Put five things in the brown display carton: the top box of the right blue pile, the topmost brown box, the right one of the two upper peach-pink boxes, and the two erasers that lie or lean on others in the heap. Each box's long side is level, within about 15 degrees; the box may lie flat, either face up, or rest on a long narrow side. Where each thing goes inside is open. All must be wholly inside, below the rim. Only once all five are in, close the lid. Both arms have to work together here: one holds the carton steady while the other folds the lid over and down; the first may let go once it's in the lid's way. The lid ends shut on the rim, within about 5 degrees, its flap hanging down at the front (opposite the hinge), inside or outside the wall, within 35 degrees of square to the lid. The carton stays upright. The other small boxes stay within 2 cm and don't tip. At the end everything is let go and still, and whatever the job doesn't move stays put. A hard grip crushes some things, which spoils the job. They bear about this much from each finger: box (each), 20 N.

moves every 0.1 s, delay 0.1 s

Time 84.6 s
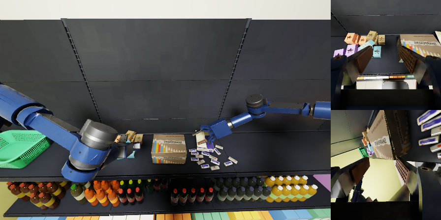C532 R538624362416555500551578465055 L453613345501565576600500499056 E500532

hold
hold
hold
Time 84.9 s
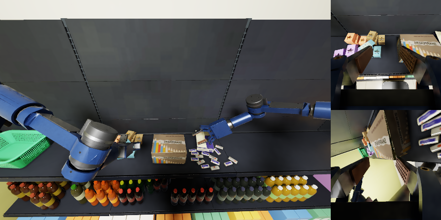C532 R538624362416555500551578465055 L453613345501565576600500499056 E500532

done
